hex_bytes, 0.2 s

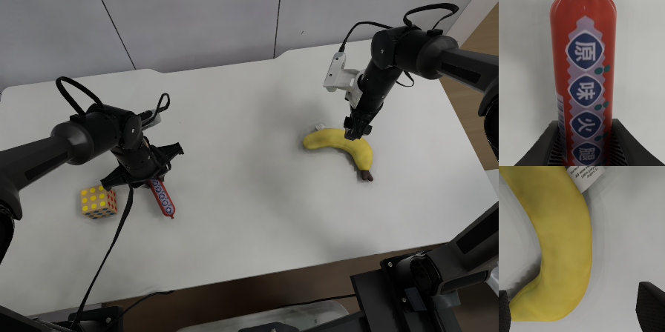R 235 606 367, 0 100 -2, 36 1 93, 73. L -210 642 241, -1 100 -2, 86 2 51, 24. Camera 711, 0 92 39, 100 0 0

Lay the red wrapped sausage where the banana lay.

8008008008008008004277C386C7C78077F7868D27
